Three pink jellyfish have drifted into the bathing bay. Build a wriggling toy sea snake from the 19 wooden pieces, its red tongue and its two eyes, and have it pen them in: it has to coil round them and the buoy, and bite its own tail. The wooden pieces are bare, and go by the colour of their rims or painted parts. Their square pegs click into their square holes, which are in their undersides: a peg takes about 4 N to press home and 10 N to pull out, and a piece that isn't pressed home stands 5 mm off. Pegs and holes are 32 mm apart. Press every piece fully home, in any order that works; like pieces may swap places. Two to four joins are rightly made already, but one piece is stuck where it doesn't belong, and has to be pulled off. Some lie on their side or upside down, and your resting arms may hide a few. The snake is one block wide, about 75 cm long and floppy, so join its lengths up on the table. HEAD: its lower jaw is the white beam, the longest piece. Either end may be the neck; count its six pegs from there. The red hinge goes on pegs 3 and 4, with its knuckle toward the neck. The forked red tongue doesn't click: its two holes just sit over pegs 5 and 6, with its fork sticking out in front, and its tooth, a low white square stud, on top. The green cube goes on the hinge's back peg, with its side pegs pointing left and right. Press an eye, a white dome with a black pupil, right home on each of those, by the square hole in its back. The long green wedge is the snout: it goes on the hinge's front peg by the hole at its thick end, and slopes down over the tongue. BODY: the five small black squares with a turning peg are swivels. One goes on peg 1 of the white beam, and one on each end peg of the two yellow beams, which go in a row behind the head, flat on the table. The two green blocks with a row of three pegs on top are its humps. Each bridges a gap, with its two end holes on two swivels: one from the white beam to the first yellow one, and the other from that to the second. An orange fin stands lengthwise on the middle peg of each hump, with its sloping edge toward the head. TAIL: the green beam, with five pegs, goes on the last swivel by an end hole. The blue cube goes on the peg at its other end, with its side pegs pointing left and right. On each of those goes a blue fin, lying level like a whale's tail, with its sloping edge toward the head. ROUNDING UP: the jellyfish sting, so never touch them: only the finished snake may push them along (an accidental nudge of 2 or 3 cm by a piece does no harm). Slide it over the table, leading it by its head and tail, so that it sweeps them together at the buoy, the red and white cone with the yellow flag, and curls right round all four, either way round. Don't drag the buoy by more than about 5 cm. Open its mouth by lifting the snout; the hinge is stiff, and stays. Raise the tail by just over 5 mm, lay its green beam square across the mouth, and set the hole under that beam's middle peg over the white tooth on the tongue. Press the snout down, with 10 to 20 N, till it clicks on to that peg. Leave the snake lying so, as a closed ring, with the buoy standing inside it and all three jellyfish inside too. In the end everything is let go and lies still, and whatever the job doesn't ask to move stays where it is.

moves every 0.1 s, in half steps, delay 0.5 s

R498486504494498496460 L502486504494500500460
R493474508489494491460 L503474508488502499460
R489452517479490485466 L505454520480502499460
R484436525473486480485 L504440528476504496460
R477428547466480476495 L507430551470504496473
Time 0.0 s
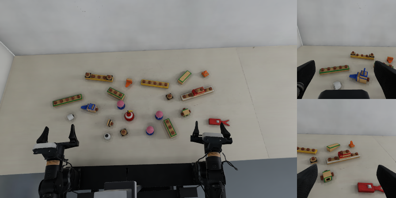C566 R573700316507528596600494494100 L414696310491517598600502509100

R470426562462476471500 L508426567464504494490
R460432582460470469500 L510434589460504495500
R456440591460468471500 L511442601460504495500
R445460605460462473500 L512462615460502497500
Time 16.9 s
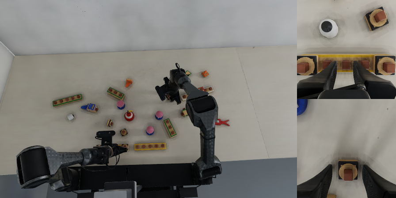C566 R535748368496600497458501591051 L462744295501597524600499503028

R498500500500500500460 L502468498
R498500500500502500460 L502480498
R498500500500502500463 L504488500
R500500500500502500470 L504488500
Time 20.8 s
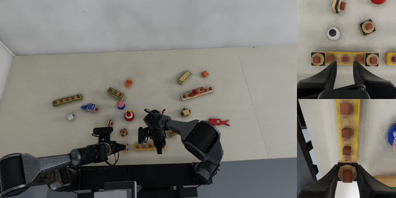C566 R523740300522594474500527596031 L462731295501597524600498505028

R508510501
R504506502
R502504502
R502504500
R502504496
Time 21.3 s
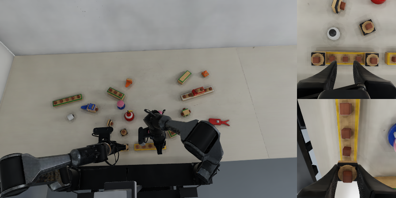C566 R523741300522594474500527596031 L462731295501597524600498505028

R504502494
R505502492
R506500494
R506498496
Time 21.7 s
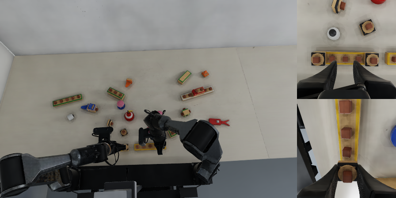C566 R524742299522594473500527596031 L462731295501597524600498505028

R506498500
R504498502
hold
R502500500
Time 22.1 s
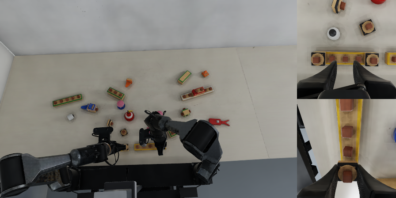C566 R524742299523594473500528596031 L462731295501597524600498505028

R504502500
R504502500
R504504500
R502506500505498508490
R500508498511498515490
R500508500519498521490
R498508502522498526490
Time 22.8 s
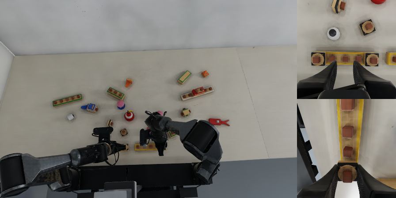C566 R525743298523594473500528596031 L462731295501597524600498505028

R496508504524498528490
R496508506526498530490
R496506506526498530490
R496504506528498532490
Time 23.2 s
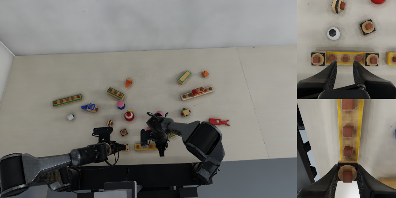C566 R525743298518595477499524597031 L462731295501597524600498505028

R495508508517498519490
R495512508507498509490
R502512504500500500490
R506512498498500498490
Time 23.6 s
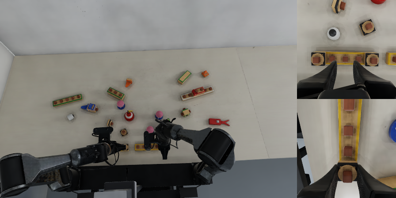C566 R525743298504599489497511599031 L462731295501597524600498505028

R506510498
R510512495498500496490
R513514491496500494490
R515516491496500494490
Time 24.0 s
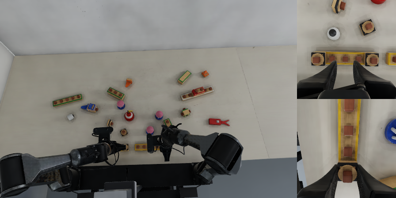C566 R525745298495600497496502600031 L462731295501597524600498505028

R519518489494500494490
R523520487493500491490
R521520487495500492490
R519518489495498492490
R517516489494500494490
R517516489494500494490
R517516489496500494490
R517516489496498494490
R517516489494500494490
R517516491494500494490
R517516491496500494490
R510506495498500496490 L502502502498506502524
R504498502500502500490 L504502504496512502524
R506502500498502498516 L508504507492524501511
R508506497496500496516 L509506511492530503500
R508506497498500496513 L517508515490540501500
R506502498 L521508517490544501500
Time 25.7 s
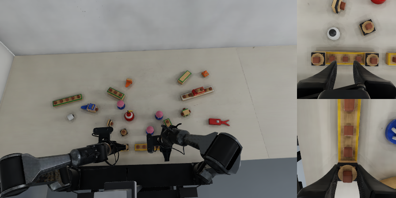C566 R525745298495600497495502600031 L462731295501597524600498504034

R504486500 L525508522492548499500
R502472500 L524506524492550497500
R500454502 L524506528494550496500
R498440504 L524504530496550496500
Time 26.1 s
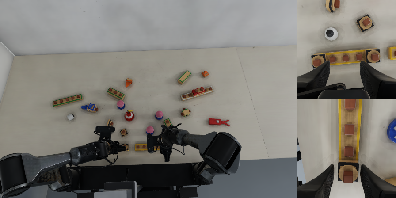C566 R526745298496600497496503600045 L462732295501598520600501491051

R496438506 L524504532500550494500
R498442504 L522504536500550494500
R498450504 L521504540505550492500
R498456504 L521502544505550492500
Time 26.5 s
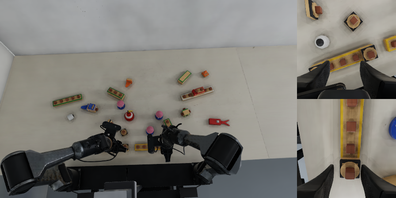C566 R527744297497600496496504600045 L465733298505599513593500464051

R498468504 L519502545509548493500
R498480506 L517500547511546493500
R498486506 L513502545511538493500
R496488506 L513504543511534493500
